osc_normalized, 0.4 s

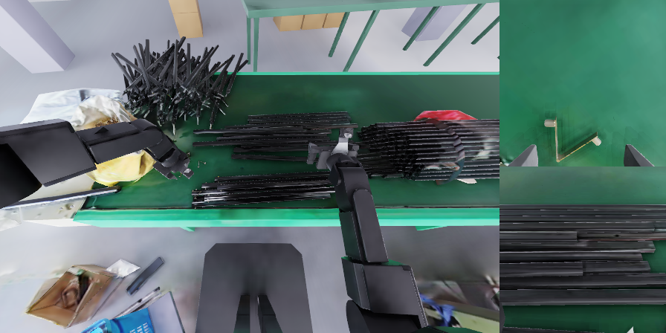R 560 -237 145, 92 -1 -38, 0 -100 3, 99. L 513 302 32, 1 0 -100, -82 57 0, 50. Base. Camera 220 25 586, 50 0 -87, 0 -100 0

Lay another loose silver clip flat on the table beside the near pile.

[0.000, 0.000, 0.000, 0.000, 0.000, 0.000, -0.99, -0.008, -0.010, -0.062, 0.000, -0.002, -0.015, -0.05, 0.000, 0.000, 0.000]
